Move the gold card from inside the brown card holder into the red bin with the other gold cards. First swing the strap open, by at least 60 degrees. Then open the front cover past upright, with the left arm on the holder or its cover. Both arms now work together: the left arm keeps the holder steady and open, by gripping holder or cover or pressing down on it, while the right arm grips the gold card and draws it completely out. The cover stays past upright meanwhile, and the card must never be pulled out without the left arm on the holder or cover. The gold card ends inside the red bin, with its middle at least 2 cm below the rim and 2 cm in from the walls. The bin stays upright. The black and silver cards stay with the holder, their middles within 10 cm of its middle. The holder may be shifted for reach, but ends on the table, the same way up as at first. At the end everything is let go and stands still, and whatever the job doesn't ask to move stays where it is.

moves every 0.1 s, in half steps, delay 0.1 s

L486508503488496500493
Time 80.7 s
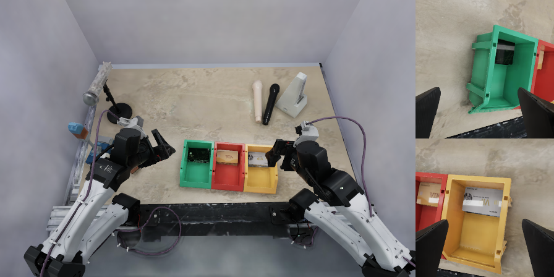C562 R561694340479558579597524508087 L458696345534563570584447507086

L474516505476492500493
L453528509456484502484
L445526508445484502488
L445522508441484499480
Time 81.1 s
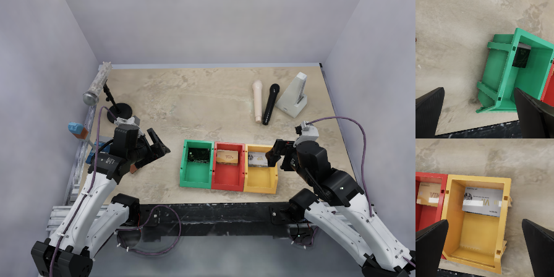C562 R561694340479558579597524508087 L452702347525574562584452523073

L445522502438486497487
L446524496436488497480
L444522494436488496488
L442522496436486497484
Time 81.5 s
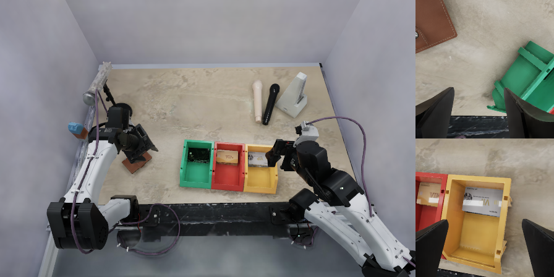C562 R561694340479558579597524508087 L443708350518590539581464546054

L442524494434484496491
L448522491438484497493
L450518491443484498500
L457510488451488501500
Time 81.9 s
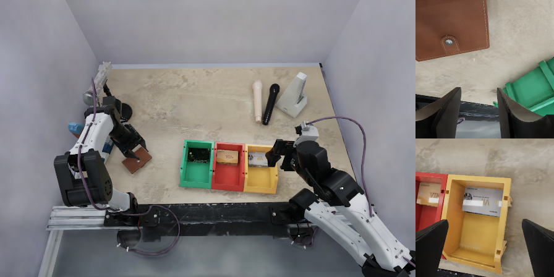C562 R561694340479558579597524508087 L433715352516598509575481564038

L461504487460490501500
L470498483468492502500
L478494482474494501500
L487488482482496499500
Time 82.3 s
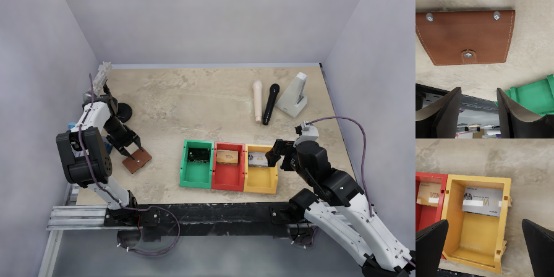C562 R561694340479558579597524508087 L426720353515598490570496571038

L493486485487498498500
L495484487491498498500
L498484488493498497500
L498484488494498499500
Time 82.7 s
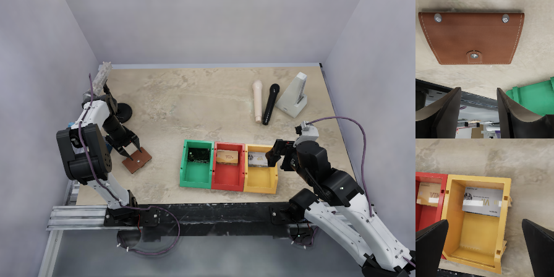C562 R561694340479558579597524508087 L425720353515598486570499572038

L498486490494498499500
L498486490494500499500
L498486490493500497500
L498486490493498497500
L498486490493498497500
L500486490493498497500
L500486490493498497500
L500486490493498497500
L500486490493498497500
L500486490493498497500
L498488490
L501492492
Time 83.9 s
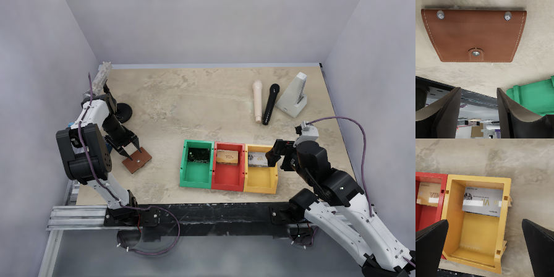C562 R561694340479558579597524508087 L425719352515598485569500572038

L501496494
hold
hold
L500522500500504500500
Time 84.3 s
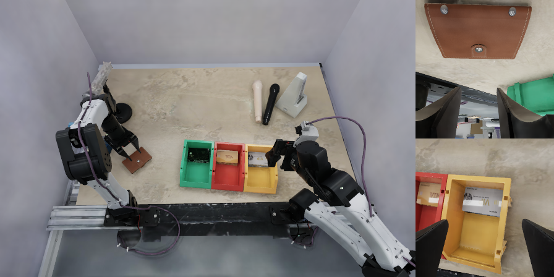C562 R561694340479558579597524508087 L425719351516597483569501572038

L500540500500506500500
L498548498500506500500
L499554496500506500500
L498550498502506500500
L498546500504506501500
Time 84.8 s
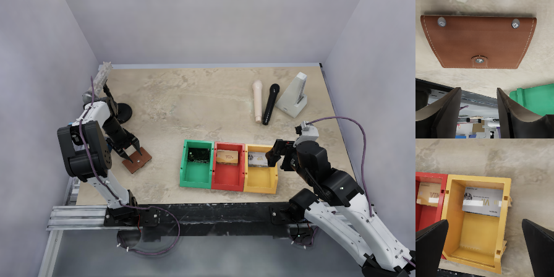C562 R561694340479558579597524508087 L425724351516597482570502571038

L498538500504506501500
L498534500
L498532500
L500532498
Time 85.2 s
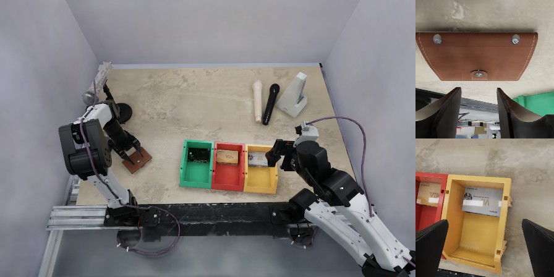C562 R561694340479558579597524508087 L425728351516597482571501570038

L499530496
L499530496
L499530496
L499526496
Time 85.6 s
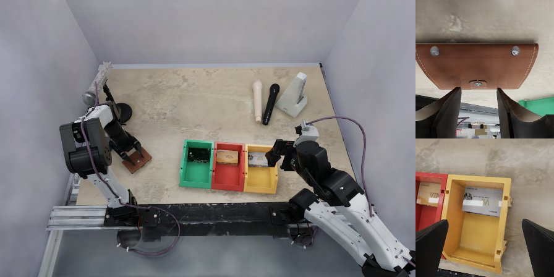C562 R561694340479558579597524508087 L425731351516597483571501570038

L499520494
L499514496
L501512494
L501512494
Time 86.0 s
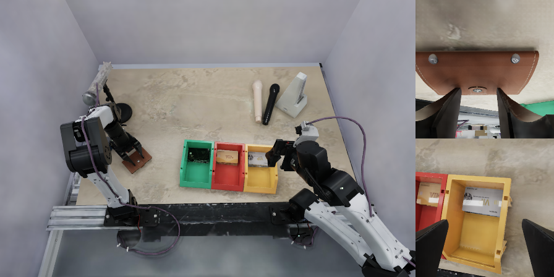C562 R561694340479558579597524508087 L425732352516597483571500570038

L501512492
L501512492
L501510492
L501510492
L501510492
L501510492
L501510492
L501510494
L501508494
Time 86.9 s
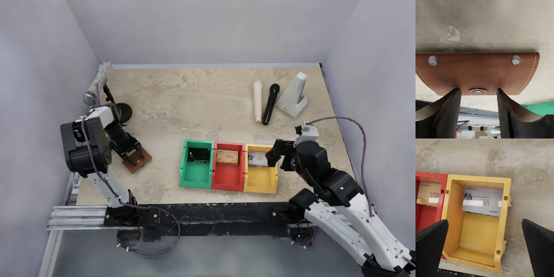C562 R561694340479558579597524508087 L425732352516597483571500570038

L501508494
L501506494
L501504494
L501504494500502500470
L501504494498502500470
L501504494500502500478
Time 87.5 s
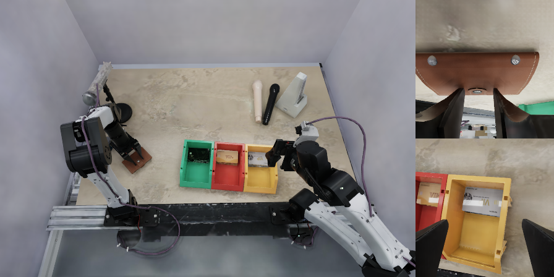C562 R561694340479558579597524508087 L425732351516597483571500570024

L499504494500502502489
L499504494500502502489
L499504494498502502489
L502498500505508507490
L507492503513514514490
L510484510522522522490
L513476516532528529490
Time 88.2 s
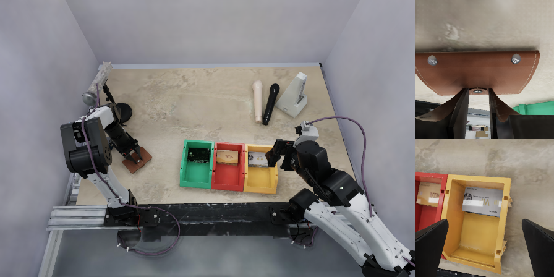C562 R561694340479558579597524508087 L425732352514598485573500569019

L517472523536532530490
L516470530540530529490
L513472538542530527490
L514474540544530527490
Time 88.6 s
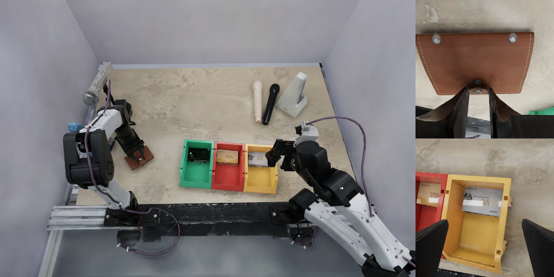C562 R561694340479558579597524508087 L428728353500600498583501556019

L514474544547530524490
L515474546549530523490
L515472550551530521490
L514470556552530519490
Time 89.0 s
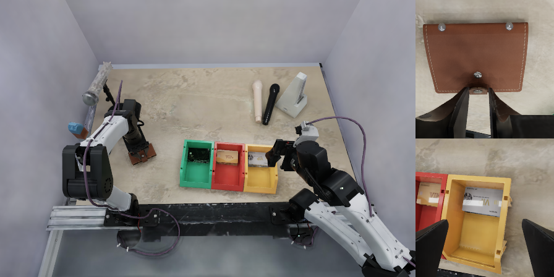C562 R561694340479558579597524508087 L432725356491598516590502543019

L515472558554532518490
L515472560556532516490
L518470562557532514490
L519466568561532511490
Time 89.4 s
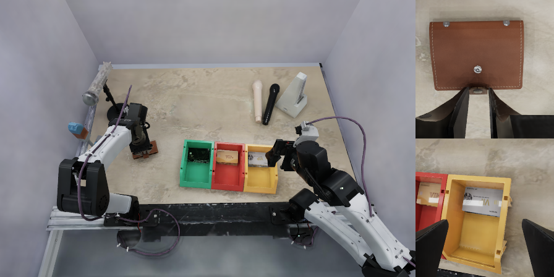C562 R561694340479558579597524508087 L434723359487593536596502529019

L519464570563532509490
L521462569565532508490
L521458571564532504490
L523456571566534504490
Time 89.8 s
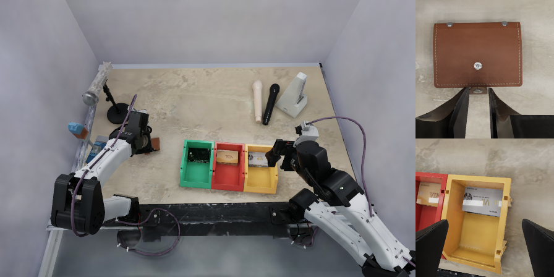C562 R561694340479558579597524508087 L436722362490583555599502514019

L523452571567534500490
L525450569569536497490
L526446566570538493490
L526442566570538491490
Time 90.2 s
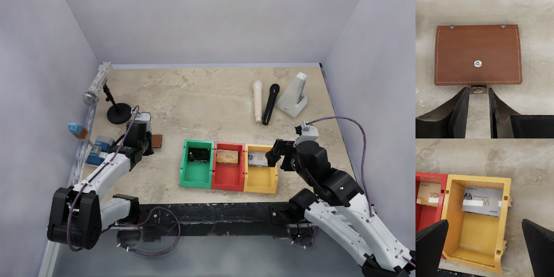C562 R561694340479558579597524508087 L437722365497572570600503502019

L524446563567536490490
L523446561567534488490
L525450556561532489490
L524450553557528489490
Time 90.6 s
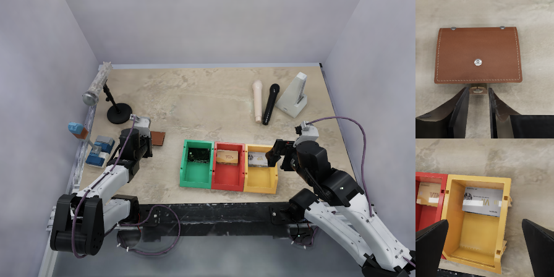C562 R561694340479558579597524508087 L438724367509557582599500489019

L525444548548522493490
L522446543544518494490
L519452535537516493490
L516462530533512494490
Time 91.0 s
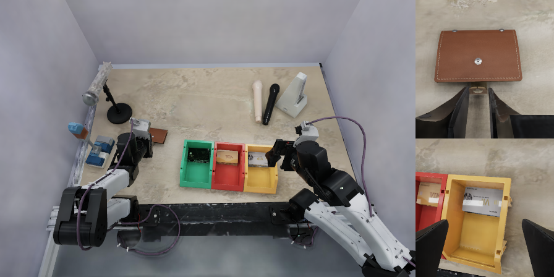C562 R561694340479558579597524508087 L439724370518545587598499480019

L513464526530510495490
L513458526528510495490
L513458524524508496490
L512458522522508496490
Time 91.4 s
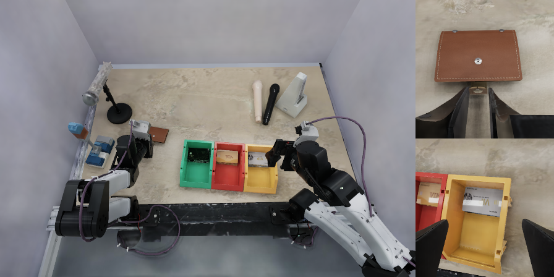C562 R561694340479558579597524508087 L439725371520541589598499478019

L512460520520506496490
L512460520520506496490
L512460520520506496490
L512462520520506496490
L512462520520506496490
L512462520520506496490
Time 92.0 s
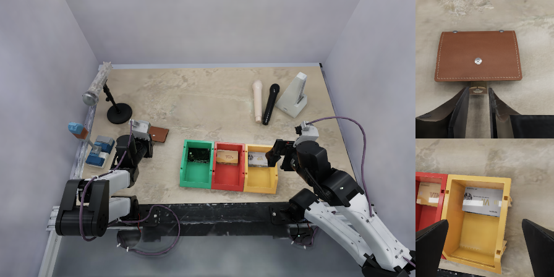C562 R561694340479558579597524508087 L439725371521541589597499478019

L512460518520506496490
L512460518520506496490
L509464517518506497490
L509466517518504499490
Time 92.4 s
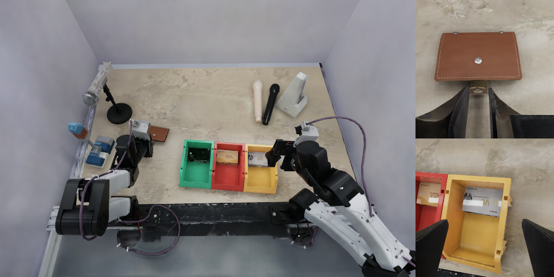C562 R561694340479558579597524508087 L440724372521539589597499477019

L509466515516504499490
L507468515516504499490
L507468515516504497490
L507468515516504497490
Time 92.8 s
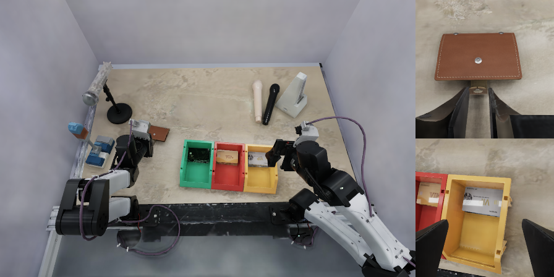C562 R561694340479558579597524508087 L440724372522539590597499477019

L507468515516504497490
L507468515516504497490
L507468515516504497490
L506472513514502499490
L504478509510502500490
L501486506506500501490
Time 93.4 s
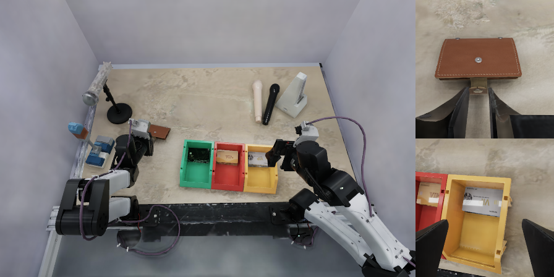C562 R561694340479558579597524508087 L440722373523535591597499475019

L501490504
L501490504
L503490504504500499517
L503490504504500499517
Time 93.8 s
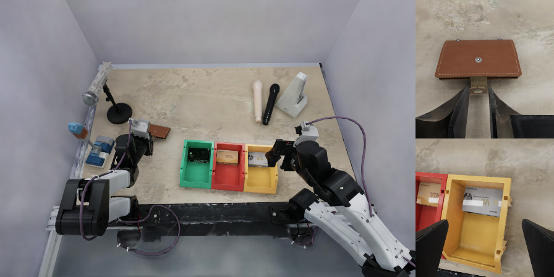C562 R561694340479558579597524508087 L440721373523534591597499475020

L503490504504500499515
L500492502
L500494502
L500496500
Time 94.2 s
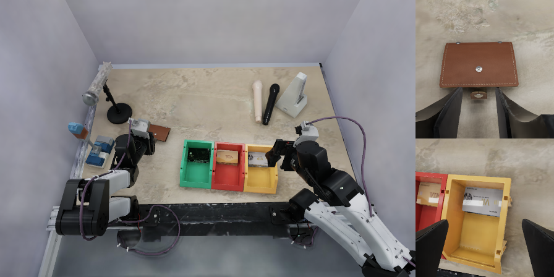C562 R561694340479558579597524508087 L441720373524533591597500475035

hold
L499510494498500500500
L498522488
L495536487494500503500
L496544489491498504500
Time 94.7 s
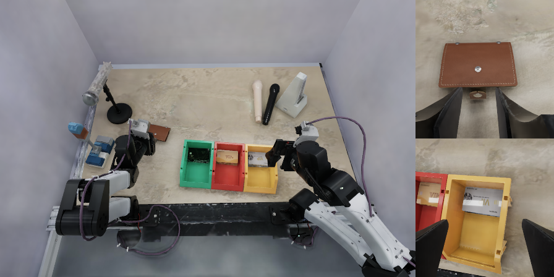C562 R561694340479558579597524508087 L441720373524532591597500475035

L495538493491498504500
L496524499
L496518501
L496520503496498503500
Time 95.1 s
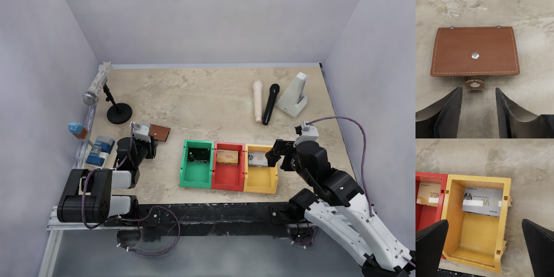C562 R561694340479558579597524508087 L441726371524537590597499474035

L497520505
L497518505
L498514509
L498512513
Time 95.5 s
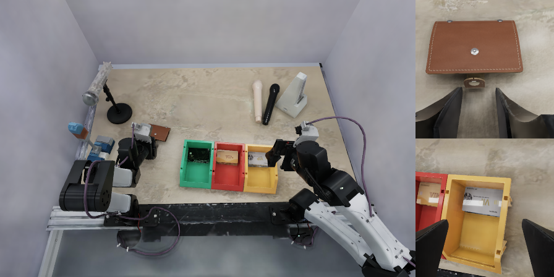C562 R561694340479558579597524508087 L441729372524539589597498474035

L498506511
L499506506
L498506502
L498508502
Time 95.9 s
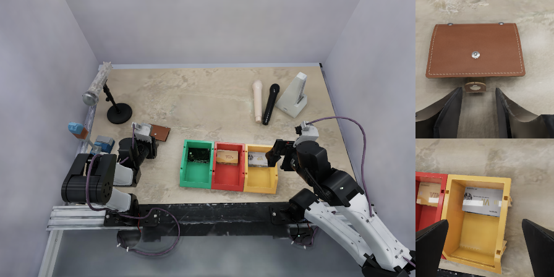C562 R561694340479558579597524508087 L441730373524537590597498474035

L496508503
L496508503
L496506501
L498508500
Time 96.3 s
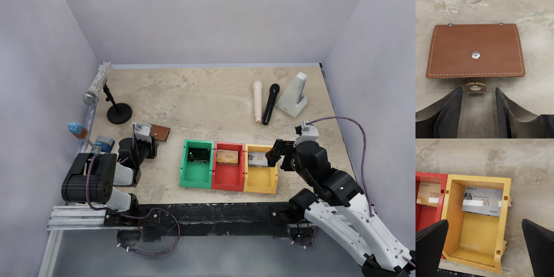C562 R561694340479558579597524508087 L441730373524537590597499474035

L498508500497498505500
L498506500
L498508500497498505500
L496508501496498503500
L494506501496496503500
L496508501496496503500
L498508500
L496508501496498503500
L494508501496496503500
L496508501496498503500
L498508500
L498506500
L498508500
L498508500
L498508500
L498508500
L498508500
L499506506
L500506512
L501506516
L500506512496496503500
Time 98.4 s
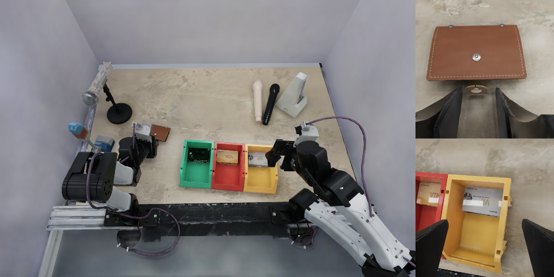C562 R561694340479558579597524508087 L441730374524537590597499474035

L499506506
L500506502
L500506500
L500506500
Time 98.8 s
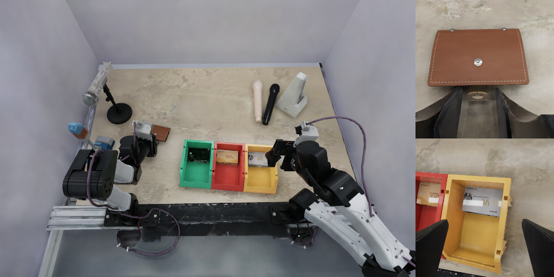C562 R561694340479558579597524508087 L441730375523537590597500475035

L500506500
L500506500
L500506500
L500506500
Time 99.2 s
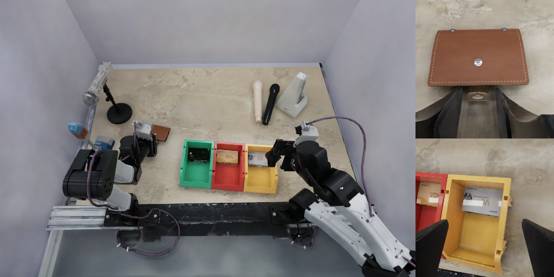C562 R561694340479558579597524508087 L441730375523537590597500475035

L500506500
L500506498
L499506496
L499506496
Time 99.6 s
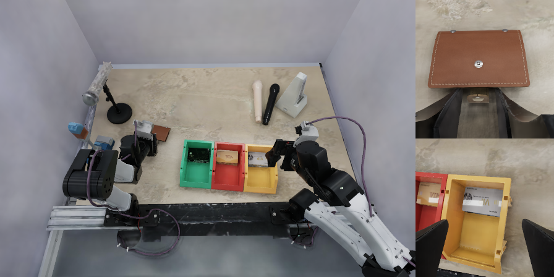C562 R561694340479558579597524508087 L441730376522538590597501476035

L499506496
L499506496
L499506496
L499506496
L499506496
L499506496
L499506496
L499506496
L499506496
L499506496
L499506496
L499506496
L498492502502500500500
L499480508508500499500
L501464516514500497500
L502448522520500498500
R483496509501488496500 L502428534526500497500
R467494518502478491500 L502410546532500498500
R447488532504466487500 L509418551522500496500
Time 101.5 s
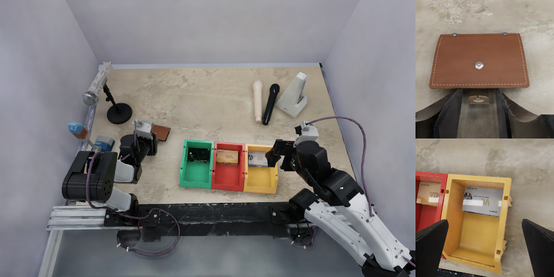C562 R561694340479558578597523509087 L441727377522535591597501476035

R429480544508458486500 L515436548507500495500
R414466552512452490500 L517458548489500498500
R405448558517450493500 L516476544478498500500
R422440549520460498500 L510488531478498502500
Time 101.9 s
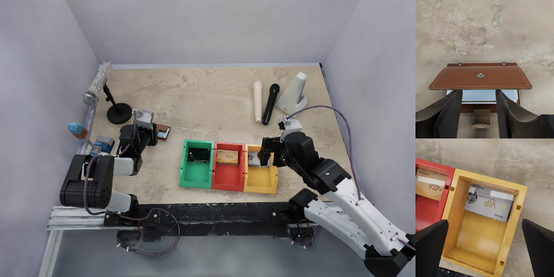C562 R553698345473565571596514524087 L442719385523533592597502476035

R418434552522460500494 L506500523472498501494
R416436550520460500494 L502510520465498498494
R421440547518464501495 L504508522469500498495
R414438552520462500500 L502506524467500496493
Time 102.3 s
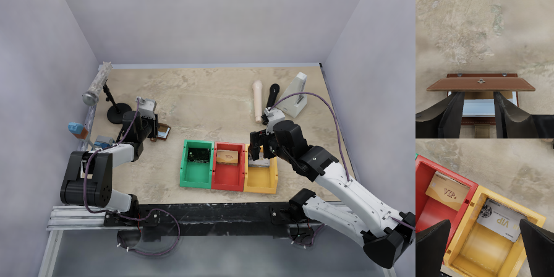C562 R543695351464565566591509540081 L443719390521546586597500476030

R412448553518460499500 L504510520465502496494
R419450545516462499500 L503508518467502496495
R412444551518460501500 L504506520466504492491
R408446552518458499500 L501508516464504490491
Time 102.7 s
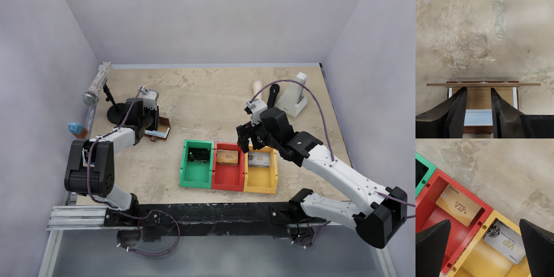C562 R533694358458567561584505554081 L444720395521560577597497476023

R417452546518462499500 L501506514468504490494
R413458549516462499500 L498506513467504488493
R414462551516460499500 L499508508465504486494
R419460547514462499500 L501506508469504487495
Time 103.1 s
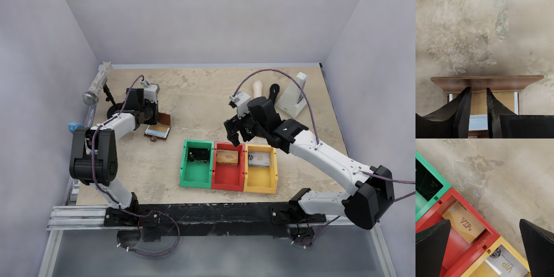C562 R523693363452568555576500565081 L444722398523570567597492476014

R416464552512460500500 L499506508469504487500
R416466552512458500500 L501506504469506485500
R420466549510458500500 L501502504471506485500
R420472549508458499500 L499502506471506485500
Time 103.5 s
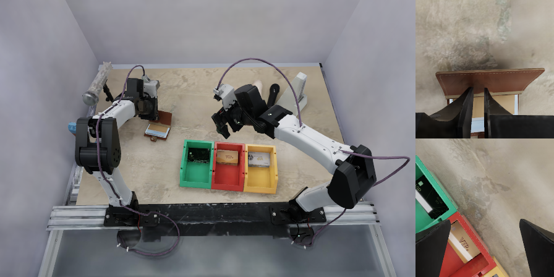C562 R511692373445569547563496578081 L444724402526580553596484477009

R421478545507456495500 L500504500471508485500
R426478538505460495500 L502504500473510487500
R425484536505460493500 L500504500473510487500
R425488532504460491500 L500504498471512485500
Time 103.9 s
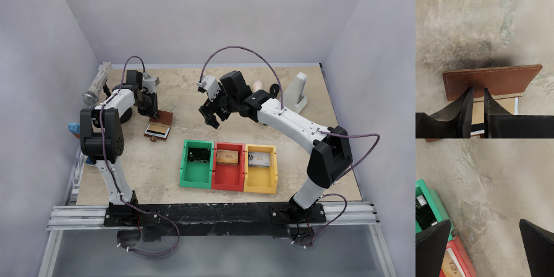C562 R500691381440569540550493586081 L443725404530585543595478479009

R431488525505464493500 L500500498475510484500
R424490516509464492500 L499500496473512485500
R420494507508464490500 L499500492471512487500
R427488501509470492500 L501498494475512488500
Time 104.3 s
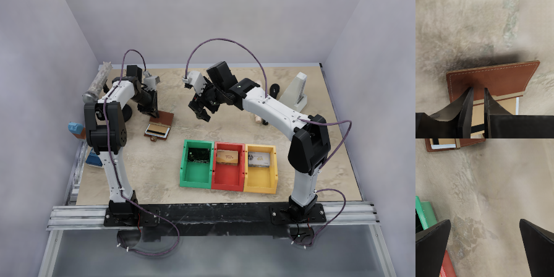C562 R489691388439572532536489593081 L443727406534589529593471479009

R423500500515476493500 L501500492477510488500
R426514493521484492500 L500502488477510486500
R431514499525488491500 L498500490479508488500
R420518509533494494500 L499508492481508487500
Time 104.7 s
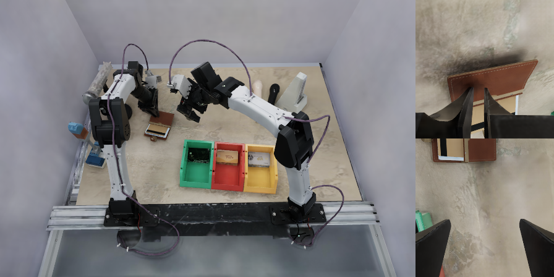C562 R478694387439574529524483595081 L443729407537591518592467478009

R416518520540498497500 L498514490484508489500
R418516527545502500500 L499516492484506489500
R416522528545502500500 L499522492488506490500
R423528524543502500500 L499524492490504492500
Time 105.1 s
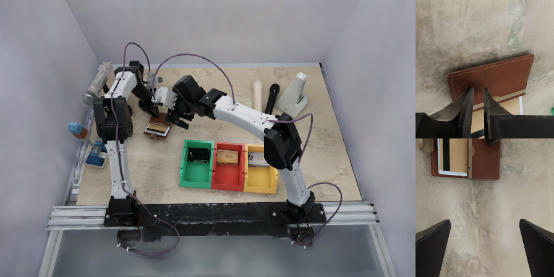C562 R468700386442573536520471593081 L443731408539592511591464478009

R433532523538502499500 L498524490492504491500
R449522522531502500500 L499528492493504493500
R459514520531502500500 L499526492493502493500
R466508516529502501500 L499526492495502493500
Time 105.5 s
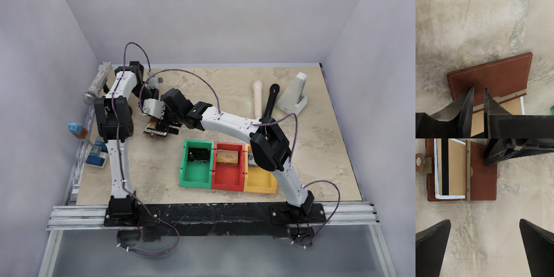C562 R457707387443568546518456588081 L443732408540591508590463478009

R468504512529502501500 L499526492495502495500
R469508508524500500500 L499526492495502495500
R472510505522500498500 L499526492495502495500
R479508506518500499500 L499526492495502495500
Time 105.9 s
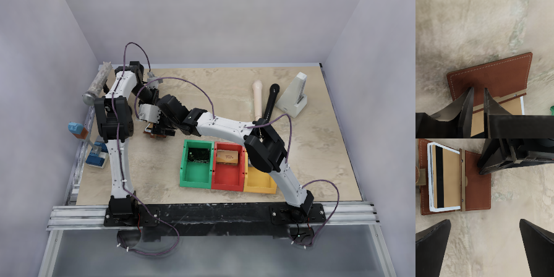C562 R453709388444563554518446582081 L443732408540591508590462478009

R483506505518502499500 L499526492495502495500
R482506503518502499500 L499526492495502495500
R480508502518500499500 L499526492495502495500
R482508501514500499500 L499526492495502495500
